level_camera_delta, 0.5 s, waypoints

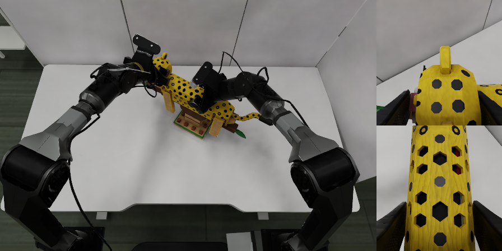R 39 663 424, -56 76 33, 50 -1 86, 62. L -87 617 492, 33 66 67, 87 6 -49, 61. Camera 856, 1 90 43, 100 -2 0

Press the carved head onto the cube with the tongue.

R500500500500500500465 L500511501498500501460
